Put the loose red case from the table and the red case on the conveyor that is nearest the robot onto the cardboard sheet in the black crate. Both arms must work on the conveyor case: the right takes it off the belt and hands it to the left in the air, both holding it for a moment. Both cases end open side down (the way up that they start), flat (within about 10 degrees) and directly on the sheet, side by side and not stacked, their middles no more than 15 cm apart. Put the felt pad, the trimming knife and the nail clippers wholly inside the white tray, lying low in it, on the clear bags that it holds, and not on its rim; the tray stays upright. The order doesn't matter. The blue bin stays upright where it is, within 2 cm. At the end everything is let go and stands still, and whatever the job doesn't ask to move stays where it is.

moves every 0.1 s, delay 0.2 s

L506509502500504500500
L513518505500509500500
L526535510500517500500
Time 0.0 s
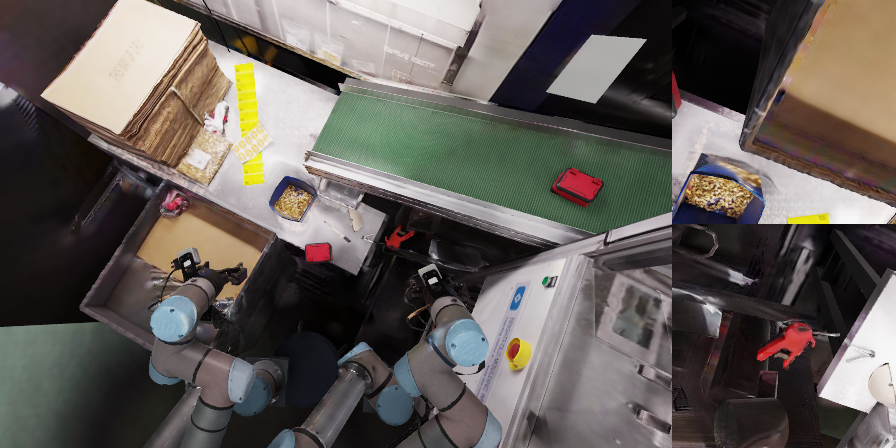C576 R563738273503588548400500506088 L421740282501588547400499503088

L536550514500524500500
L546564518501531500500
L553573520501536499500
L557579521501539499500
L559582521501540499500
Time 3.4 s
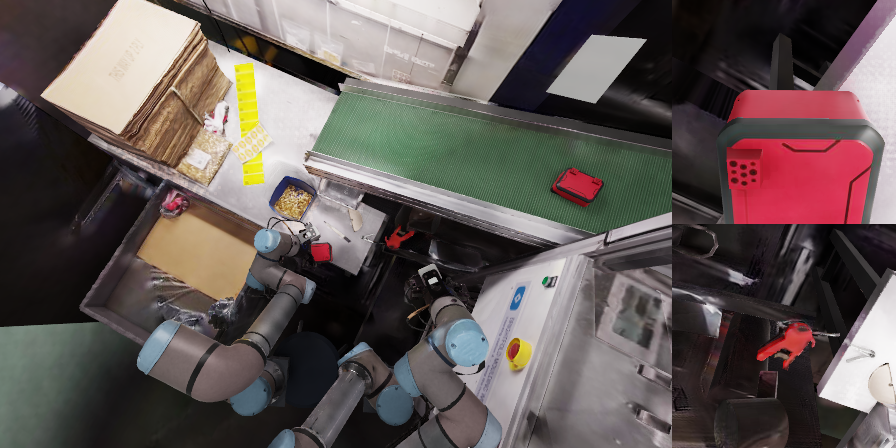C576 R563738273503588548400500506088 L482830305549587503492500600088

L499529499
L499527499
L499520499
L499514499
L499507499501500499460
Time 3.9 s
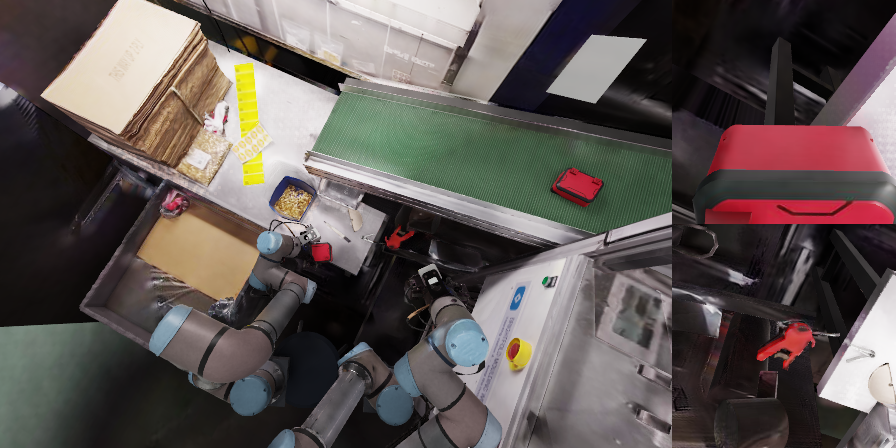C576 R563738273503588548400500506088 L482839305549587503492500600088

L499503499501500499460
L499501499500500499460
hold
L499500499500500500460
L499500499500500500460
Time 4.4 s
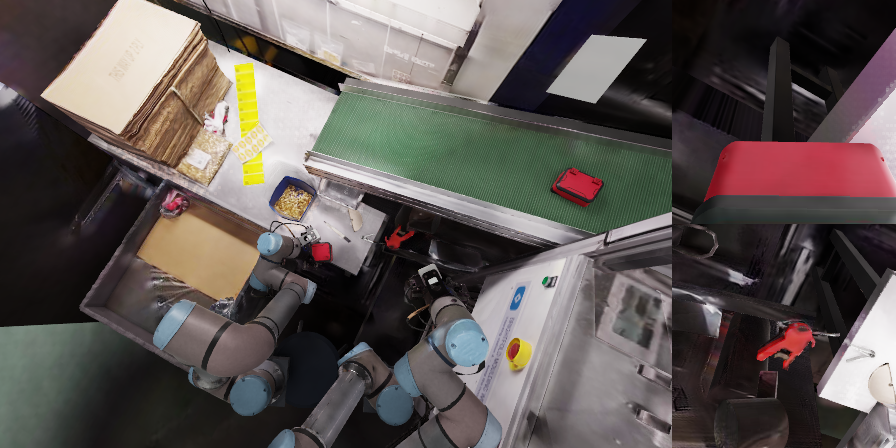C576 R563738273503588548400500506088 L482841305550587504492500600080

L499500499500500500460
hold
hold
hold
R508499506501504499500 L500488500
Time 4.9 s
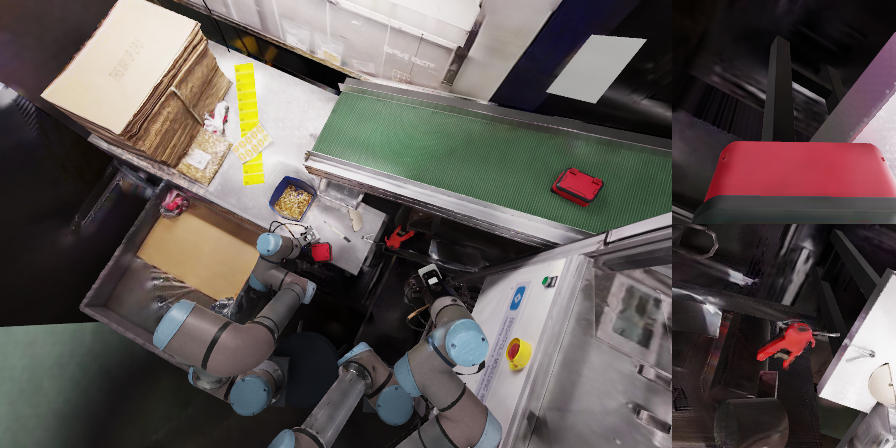C576 R563738273503588548400500506088 L482841305550586504493500600080

R516498512503507498500 L500476500
R531496524505514497495 L494453499500501501490
R543494533507520496495 L489433498
R556492543509526494492 L467429493501505500490
R565491549510530493490 L447431487500509500490
R571490554511533492490 L427442481500512500490
R574489556511535491493 L413452477500514500490
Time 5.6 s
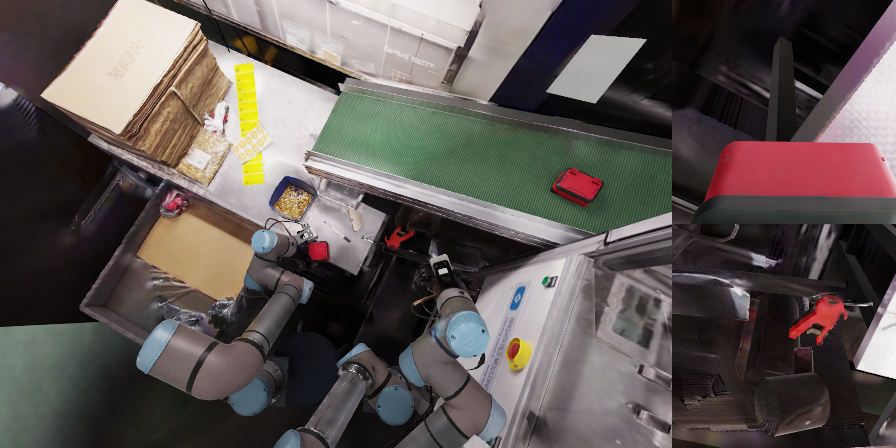C576 R573736280514585551402503522084 L479828304550587503494500600080

R575488558511535491490 L405461475500516499490
R576487558511536490493 L400467473501516499490
R576487559511535489491 L397473472501517499490
R577488559510536489492 L396477472501517499490
R577488558510536488490 L395483471501517499490
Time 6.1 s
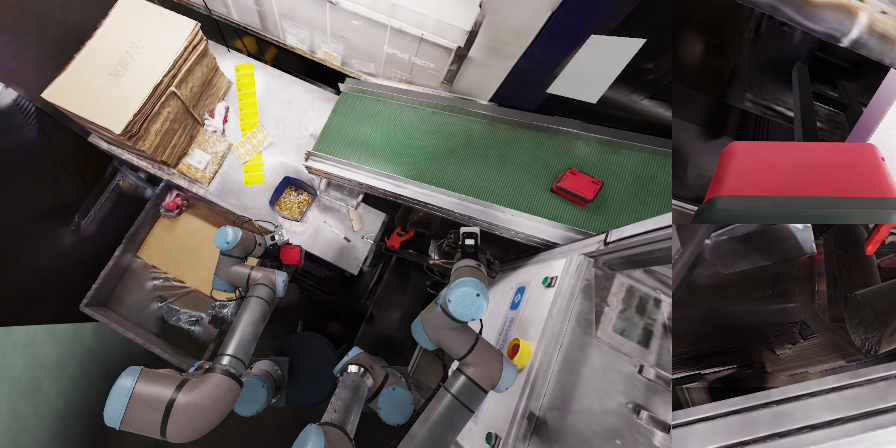C576 R595733296540577550417508555075 L453815298549587495509501600080

R576488558509536488492 L394487471500517500490
R576488558509535487490 L393492471500518500490
R576488558508535487492 L393495471500518500490
R576488558508535487490 L393503471500518500490
R576488557507535487492 L394508471500517500490
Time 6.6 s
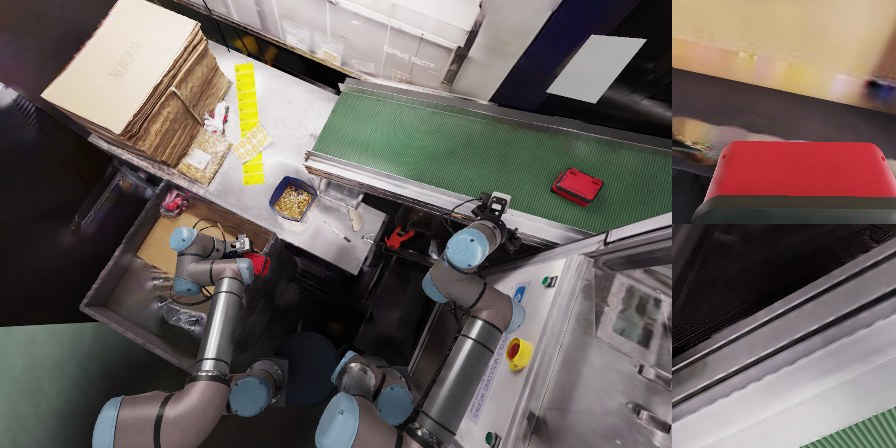C576 R619730314565566536444510582064 L421811290548587487526500597080

R575489557506536486490 L406530476500515500490
R575489557506536486492 L417550482500512499490
R575490556505536486490 L439568489500508499490
R574490556504536486492 L457580496500505500490
R570490553503533486491 L473575500500503500490
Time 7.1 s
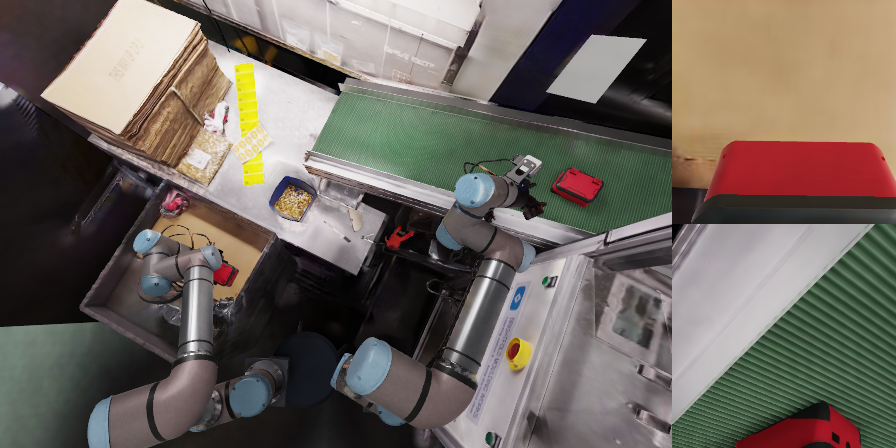C576 R642726331583554513479509597055 L392817282546586479542500591080

R565491549502531487493 L484567501
R554493541502526489493 L491551501
R544495533501521491500 L495538500
R529497522501514493500 L498524500500500500514
R518499513500509496500 L499514500500500500508
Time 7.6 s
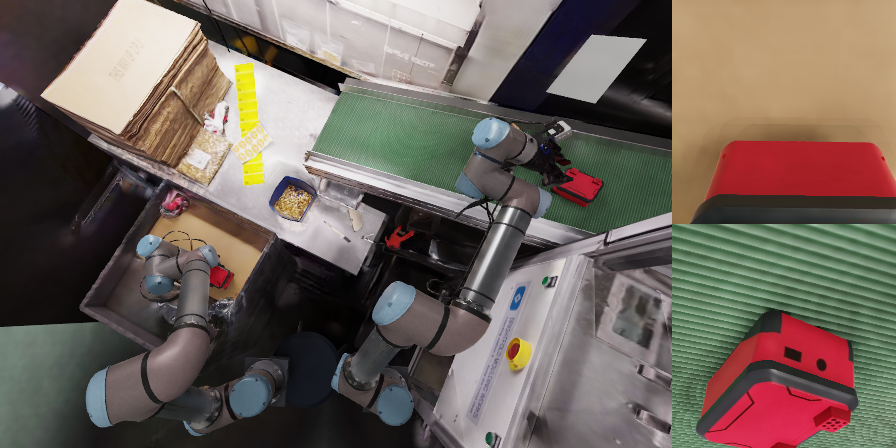C576 R662723346589543485514507599046 L383838282545586477545500589080

R510500506500505498500 L499507500500500500508
R505500503 L500503500500500500508
R503501501 L500501500500500500508
hold
hold
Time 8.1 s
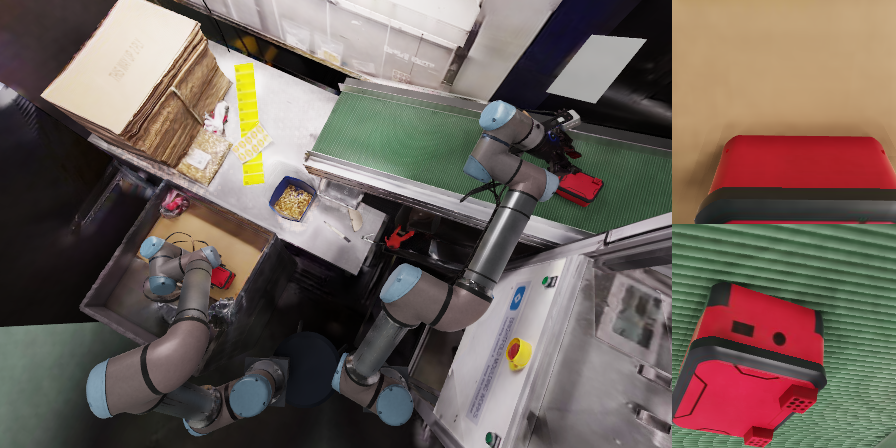C576 R668722350589539476524505597043 L383842282545586477545500589088

hold
hold
hold
hold
hold
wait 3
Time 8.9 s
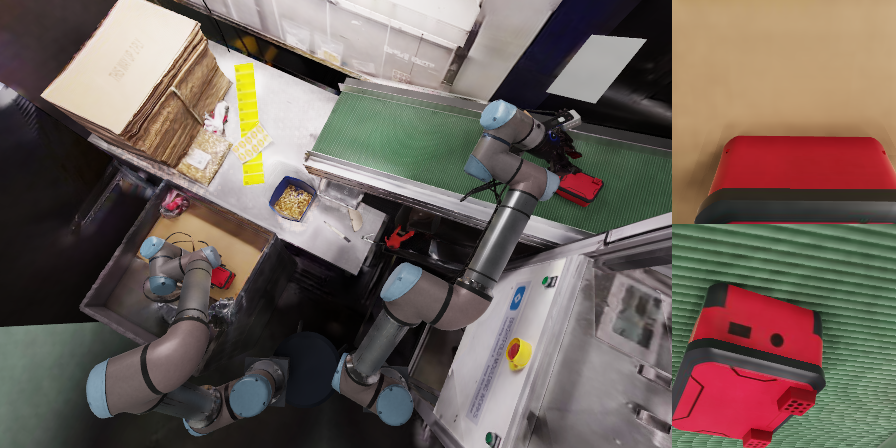C576 R669723350589539476524506597043 L383842282545586477545500589088

R499498500
R499497500
R499498500
hold
hold
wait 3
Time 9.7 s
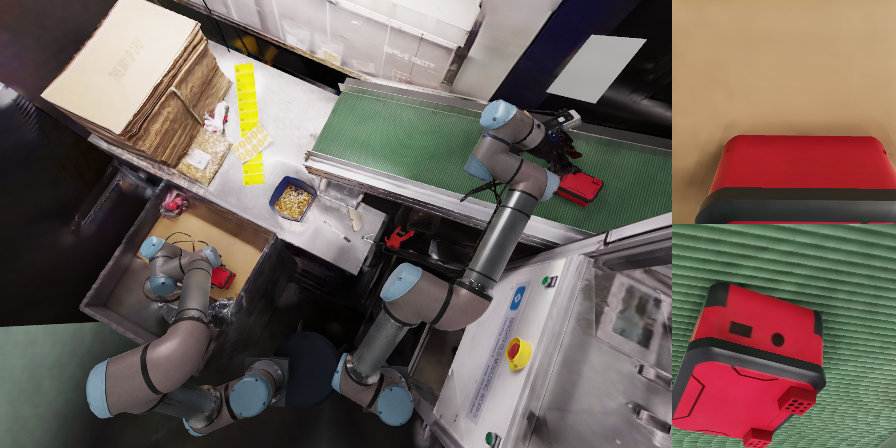C576 R668722350589539476524506597043 L383842282545586477545500589088

hold
R505508498 L500488501
R509516496 L500477501
R512522495 L500461500
R515526494 L501449499
R513523494 L504432498
R511520495 L506418496
R508514497 L508410495
R505509498 L510407495
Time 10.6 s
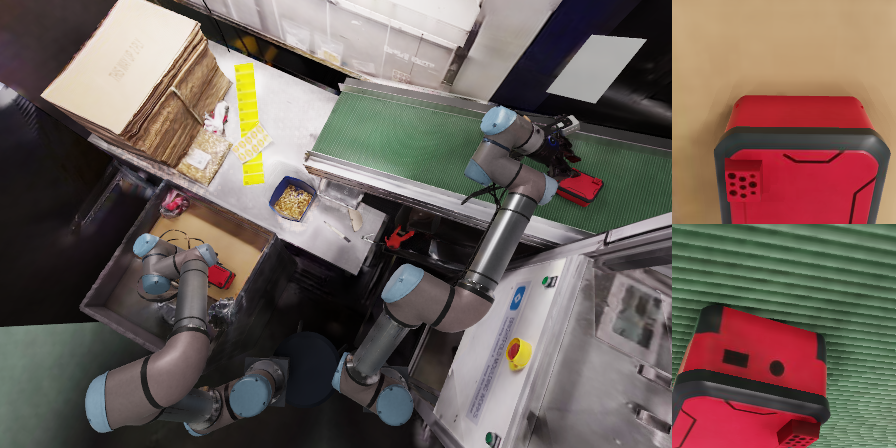C576 R671728349589539476524505597043 L383830282545586477545500589088

R503505499 L509419495
R502503499 L508432495
R501502499500500499460 L506453496
R501501499500500499460 L504471497
R501501499500500499460 L503484499
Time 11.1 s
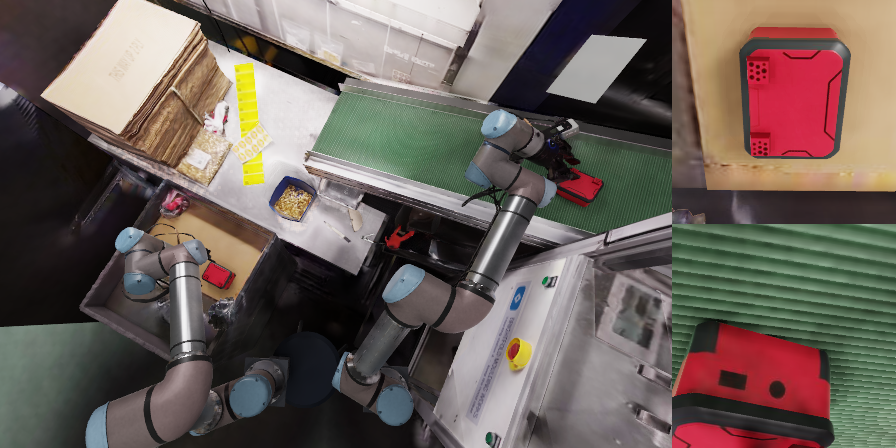C576 R672730349589539476524505597043 L385805281545586477545500589088

L502493499
R501500499500500500466 L501497500
R500500500500500500480
R500500500500500500480
R500500500500500500480
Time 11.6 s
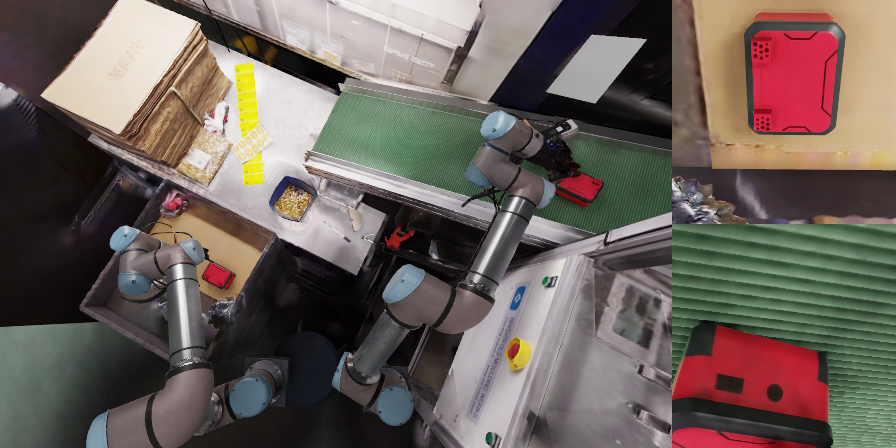C576 R673731349589538476524505597020 L386800280545586477545500589088

hold
R492489501 L504500501
R485479502 L509498503
R471462503 L516495505
R459448504500499500490 L522493507
R440454497500493501490 L530490509
R424463491500487501490 L536488510
R410480484500480502490 L542485512
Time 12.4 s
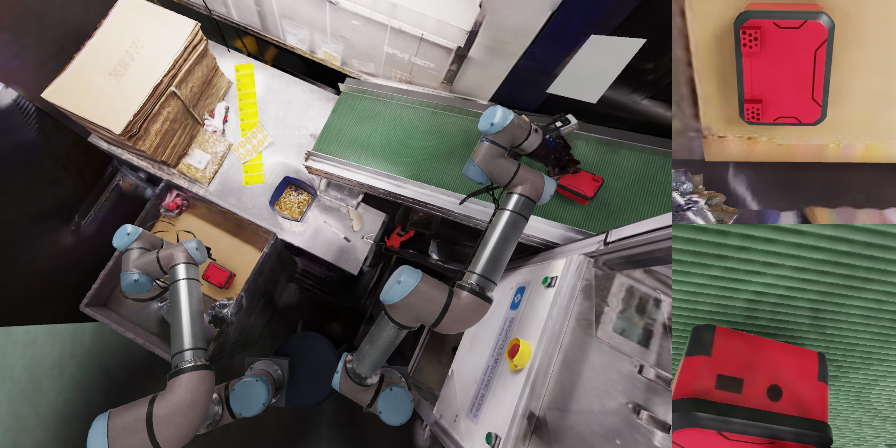C576 R667724349589538476524505597020 L389798281545586477545500589088

R400496478500474502490 L547484513
R394507474500471502490 L550482514
R391513472500469502490 L552482515
R390516470500468502490 L553482515
R389517470500468503490 L553482515
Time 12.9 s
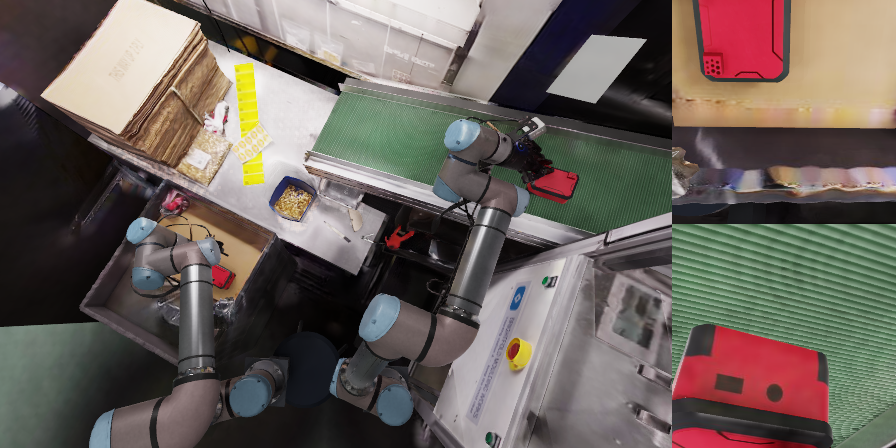C576 R641717345591540494504506600020 L402794285545586477545500589088

R389518470500467503490 L553481516
R389519470500466503490 L553481516
R389521470499464502490 L553480516
R389523471499462502490 L553480517
R389526471498458502490 L553480516
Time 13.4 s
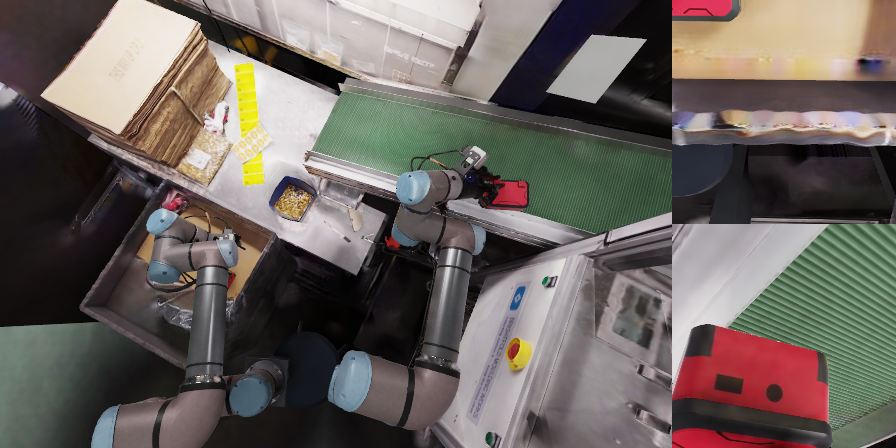C576 R608722336587543525470505595020 L418788290545586477545500589088

R390529471498455502490 L554480517
R391533471497451502490 L554480517
R392535471496447502490 L554480517
R396538472496445501490 L554480516
R400539473496443501490 L553480516
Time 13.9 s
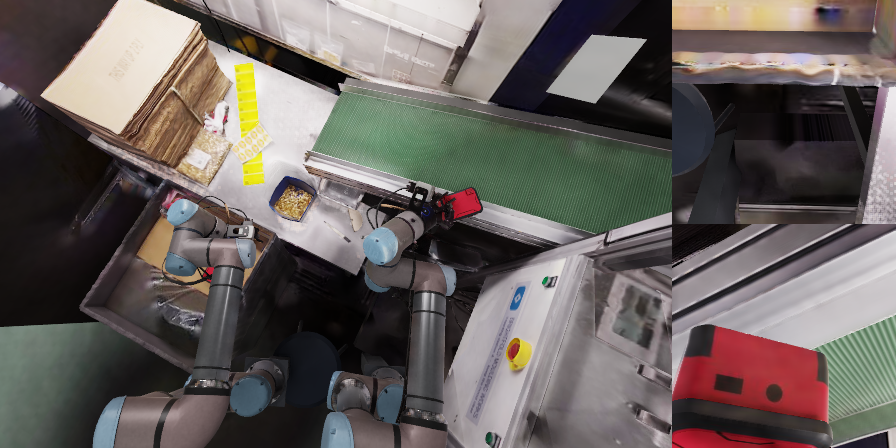C576 R576730328567546558432506573020 L434783295545586477545500589088

R407541474496442500490 L553480516
R413542475496441500490 L553481517
R420542476495441500490 L553481517
R425542477495441499490 L554482517
R429542478495441500490 L554481517
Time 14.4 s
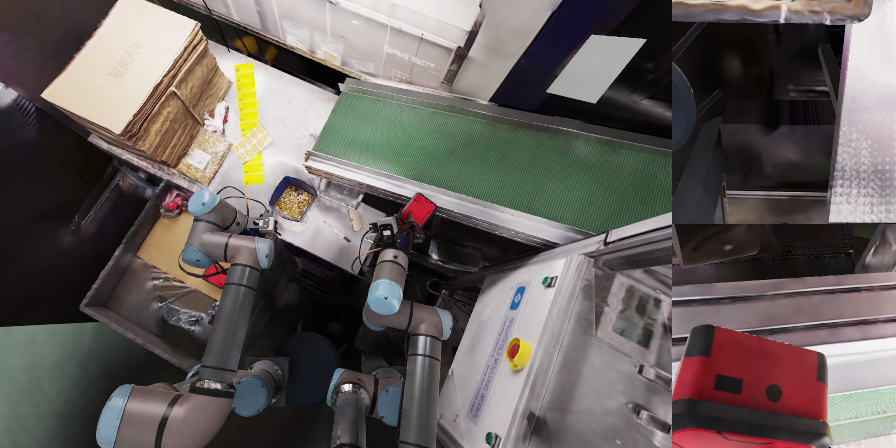C576 R547742320523551583403507523020 L450776300545586477545500589088

R432542478495441500490 L554481517500500501500
R434542478495442500490 L554481517
R436541478496442501490 L554482517
R437541477496442501490 L553482517
R438542477495442501490 L553482517
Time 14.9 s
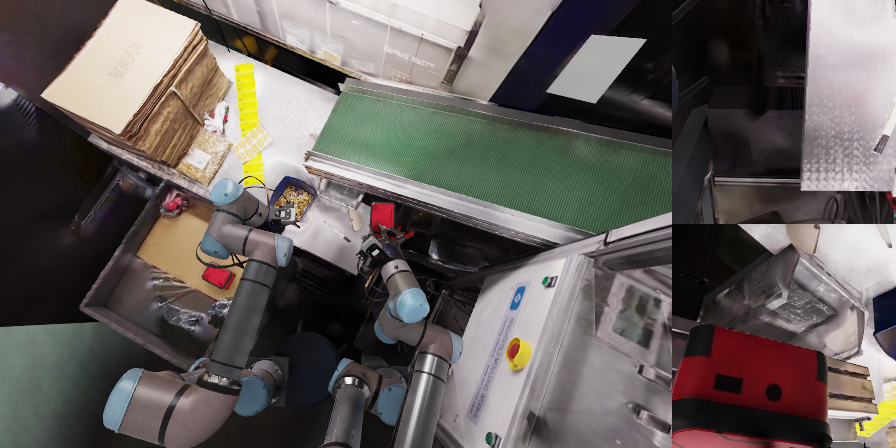C576 R525756314472557578408508462020 L466770305545586477545500589088

R439540478495442501490 L550484516
R439540478495442501490 L548487515
R440539478495444501490 L539497512
R442538478495445501490 L532506510
R451532481496454501490 L521512507
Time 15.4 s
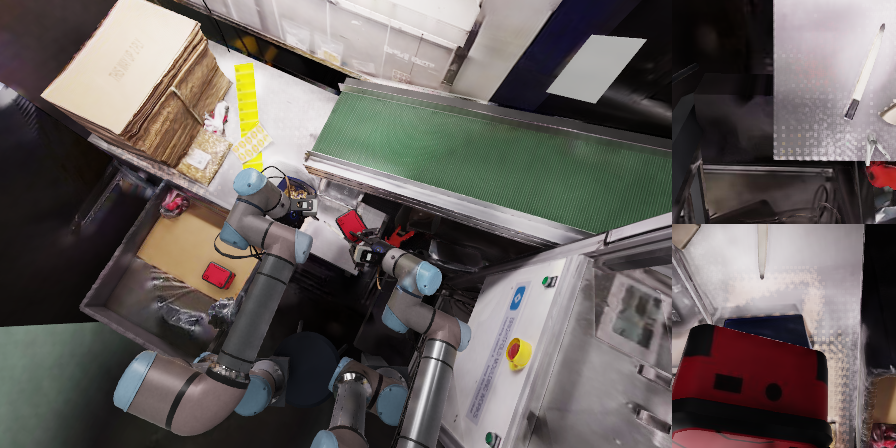C576 R507769307434561544447504416020 L481765309545587478545500589088

R460527484496461501490 L513516505
R473519488497474501490 L507513503
R483512493498483501490 L504511501
R490507496499491501490 L502507500
R495503498499495501490 L501505500
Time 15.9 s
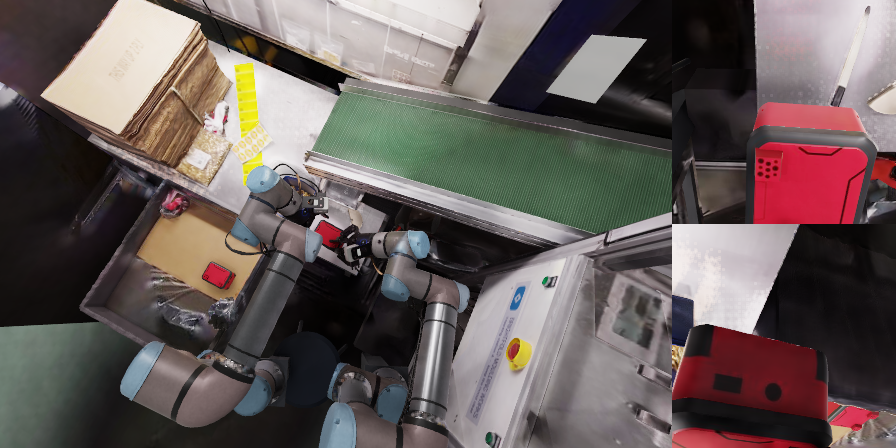C576 R493778302422562509489500401020 L487767311545587478545500589088

R497502499500498500485 L500504500
R499501500500499500490 L500503500
R499501500500500500494 L500503500
R500500500 L500500500
L500500500
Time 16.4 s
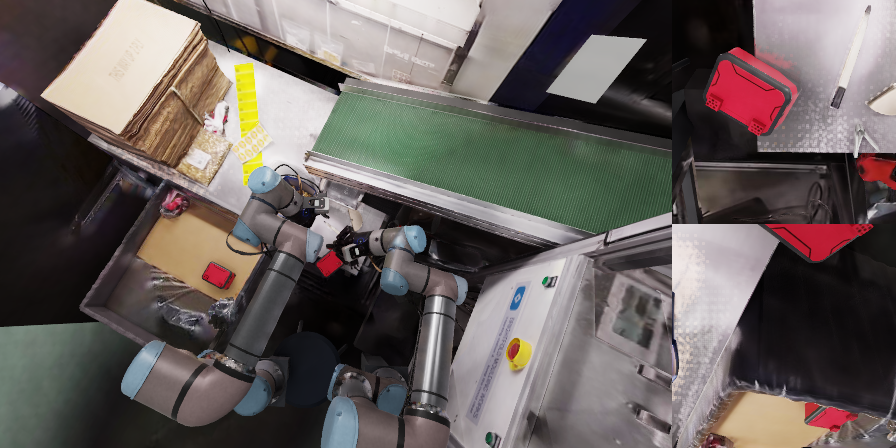C576 R492780301421561504495499400001 L488769311545587478545500589088

hold
hold
hold
hold
hold
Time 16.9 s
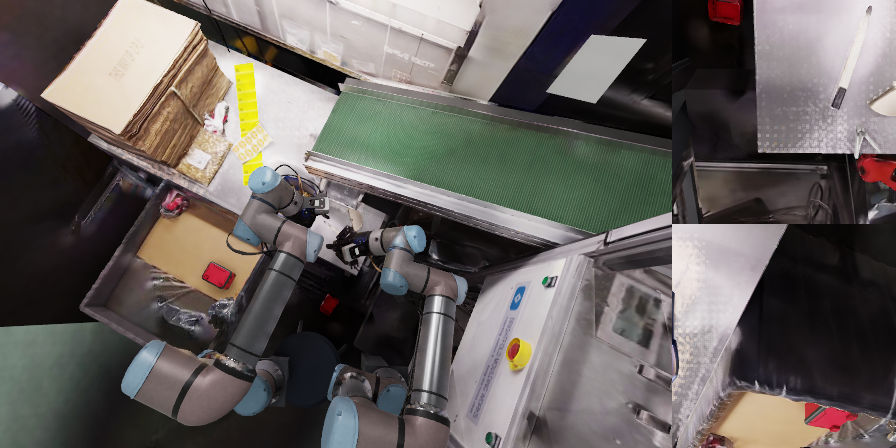C576 R492780301421561504495499400001 L488769311544587477545500589088

hold
hold
hold
hold
hold
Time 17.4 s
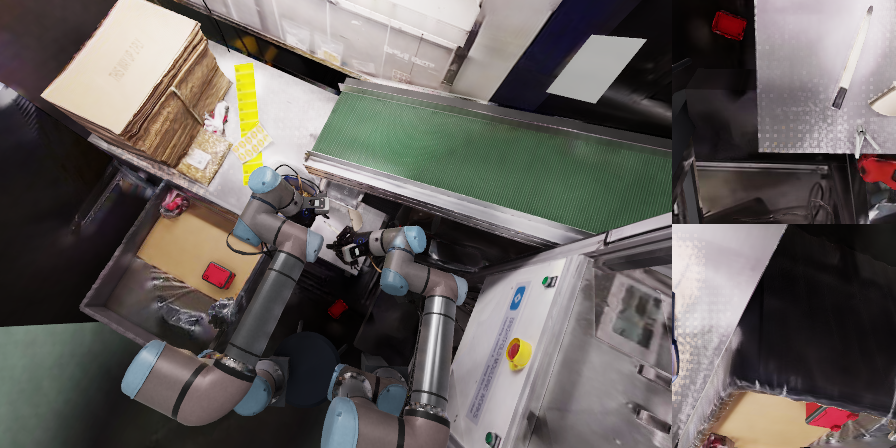C576 R492780301421561504495499400001 L488769311544587477545501589088

hold
R498511497496500499515
R496522494493500499515
R492542486486501498529
R489559478481502497529
R485575468475502495537
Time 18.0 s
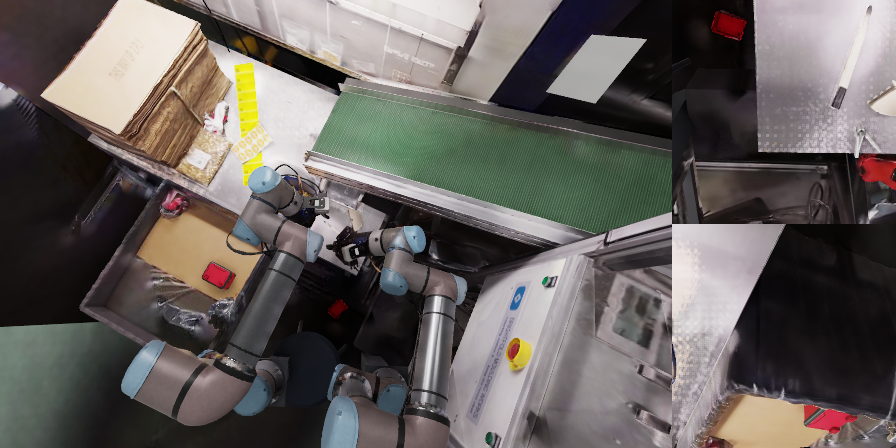C576 R491781300421562503494497400004 L488769311544587477545500589088

R481585460471502494529
R478590451469502492537
R475591445468502491529
R474590439468501490537
R473588434469501488529
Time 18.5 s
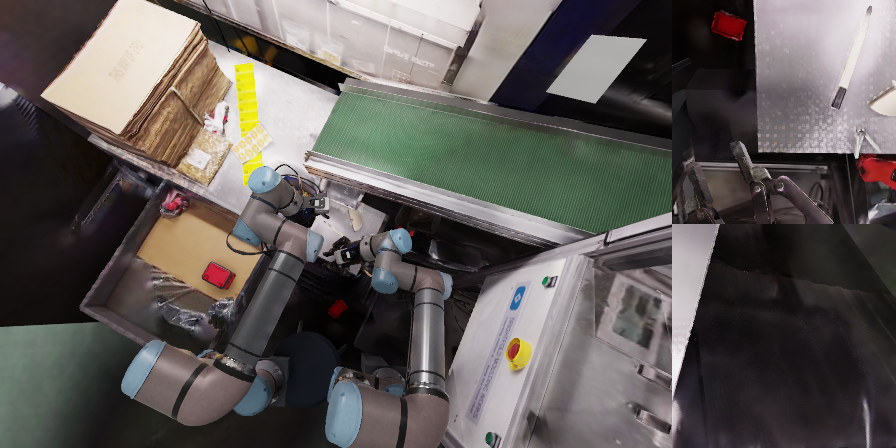C576 R487803291424564488492472404041 L488769311544587477545500589088

R474585431470500486537
R475582428471499485529
R478579428473499483522
R481576429475498482514
R487576431477498479508
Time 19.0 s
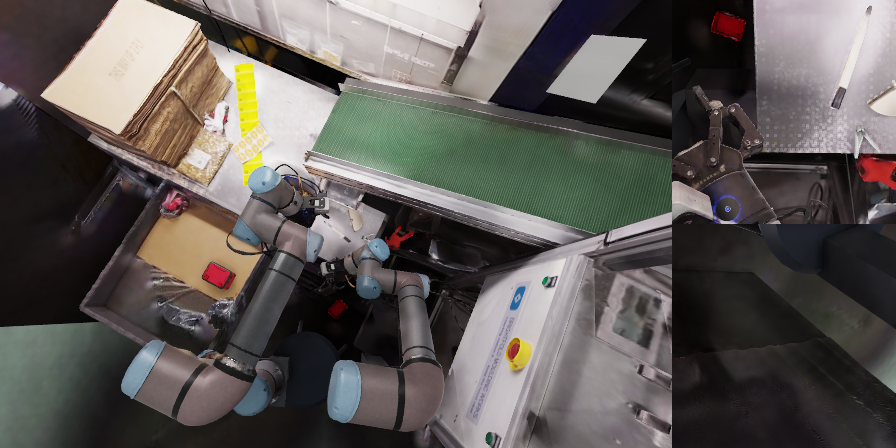C576 R479829272432566468486445418077 L488769312544587477545500589088

R491576432479497477500
R499581435482497474500
R505585437485496471500
R513591444489495467500
R520596450493495464500
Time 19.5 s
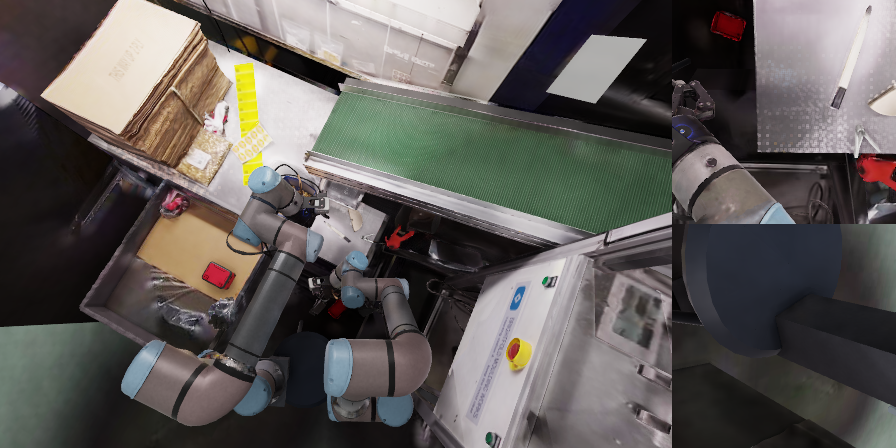C576 R475852252448569450474431432088 L488769312544587478545500589088

R527598462499495462500
R532598473503495461500
R535596486508497461500
R537594496511498461500
R534592507515499463500
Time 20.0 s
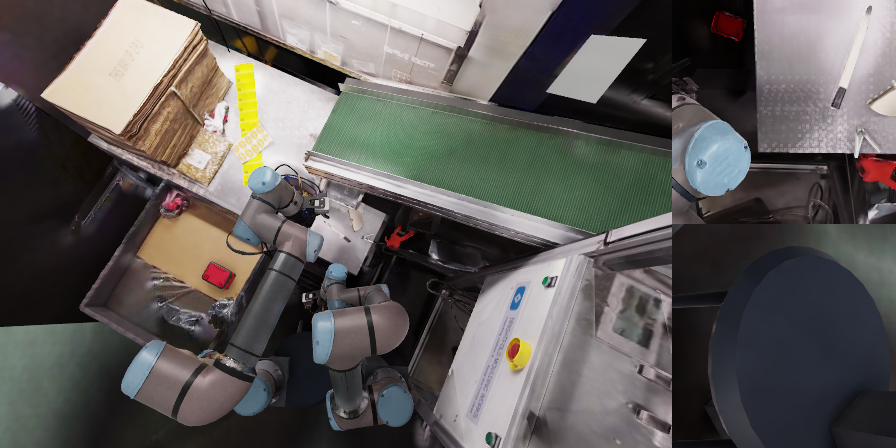C576 R481880238479580443453441434088 L488769311544587477545500589088

R532590514517501464500
R525585518518503468500
R519580520518504471500
R510577522518506475500
R504576523519508478500
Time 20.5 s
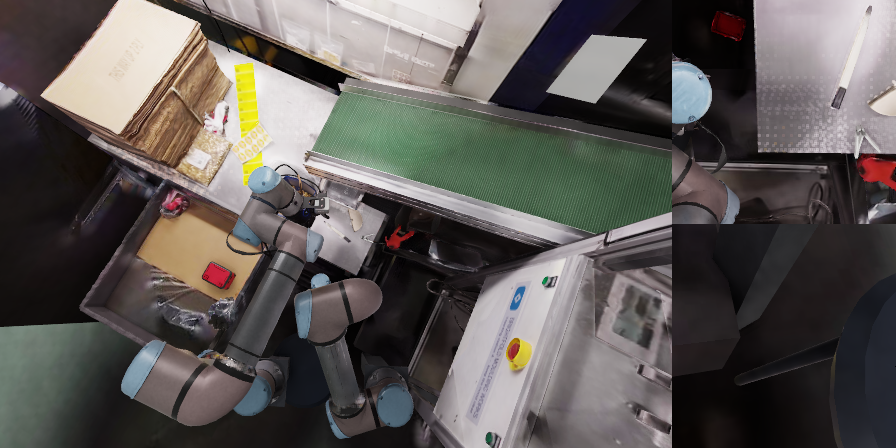C576 R491908240512589455436472428088 L488769311544587477545500589088

R495579528520511482500
R488582533521514484500
R480587537523518487500
R475590540524520489500
R472588540523521492500
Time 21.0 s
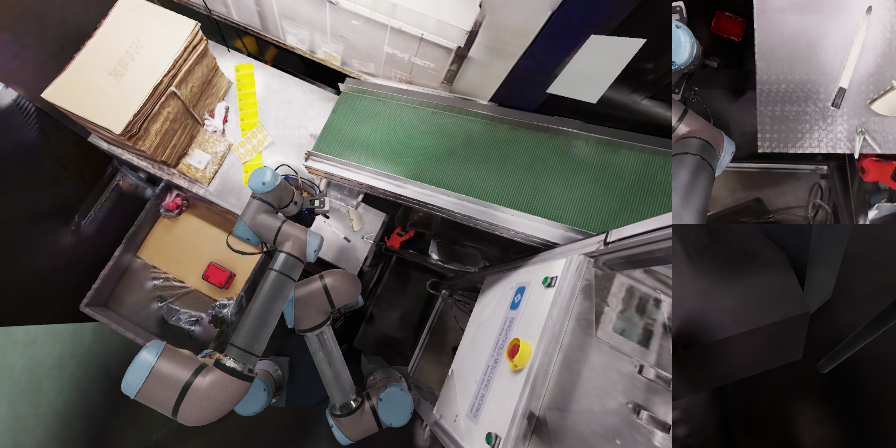C576 R491931248529591471427502432088 L488769311544587477545500589088

R471584539522522495500
R474570532518519497500
R478557527515516499500
R485539517510511500500
R491524510506507500500
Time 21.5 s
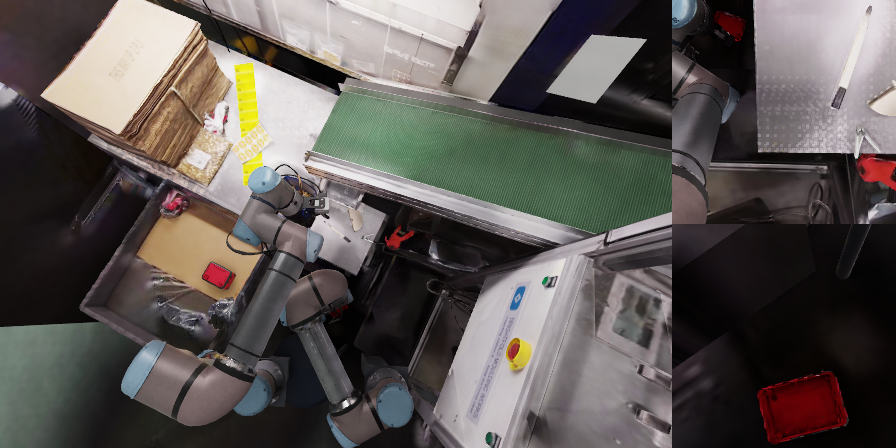C576 R484956260532594486415522452088 L488769311544587477545500589088

R495513505504504500500
R498507502
R499504501
R500502500
hold
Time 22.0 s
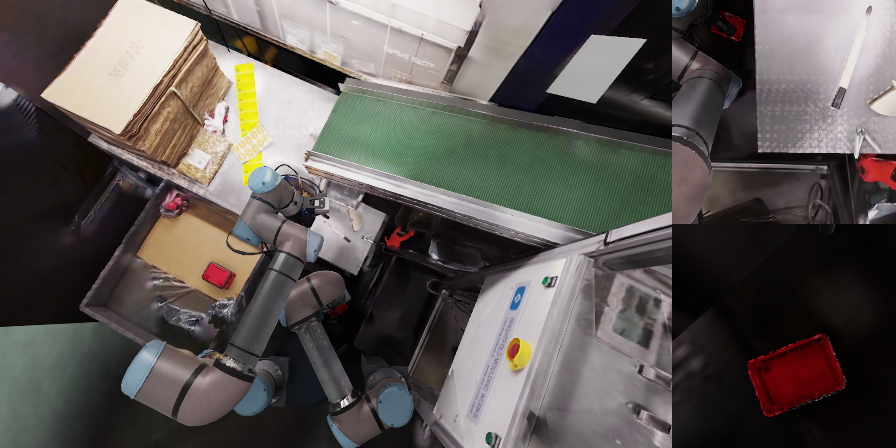C576 R481963263531595490412525460088 L488769311544587477545500589088

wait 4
R496509506502502501500
R492518512504504501500
R486536522509509503500
R480550531513513504500
R476562538517517506500
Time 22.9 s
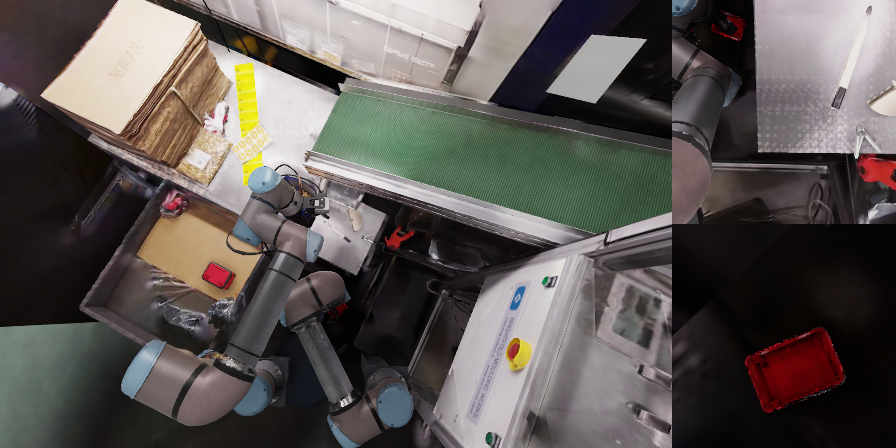C576 R480966264531595492411525462088 L488769311544587477545500589088

R474570542519520507500
R474573544520522509500
R474574544521523510500
R478570542520522511500
R482565539520522512500
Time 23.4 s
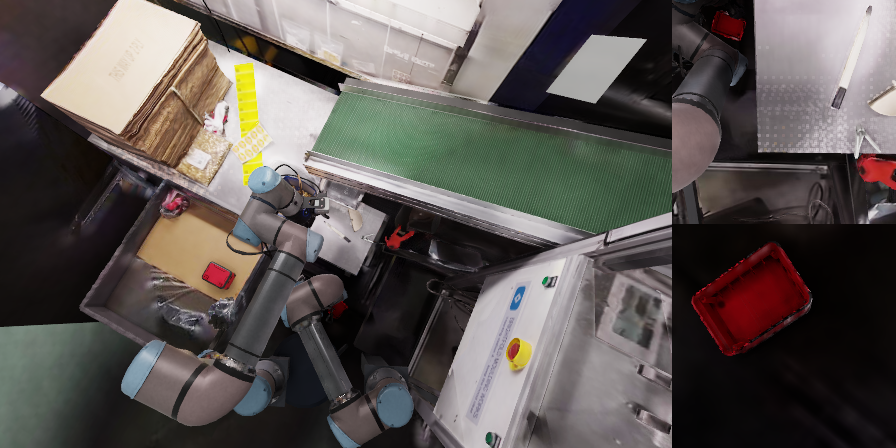C576 R473984275525597503405525483088 L488769311544587477545500589088

R491556533518520511500
R499550527516518510500
R510543519513517509500
R518539512511516507500
R526535504508515505500
